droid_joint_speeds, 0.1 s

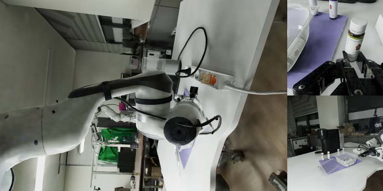R joints -45 45 16 -121 129 135 4, 595 -187 33, 87 20 -45, 23 -97 0, 21. Camera 26 -475 310, 89 45 -10, -6 -11 -99

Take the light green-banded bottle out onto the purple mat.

[0.01, 0.06, -0.01, 0.03, 0.00, -0.02, -0.03, 1.00]
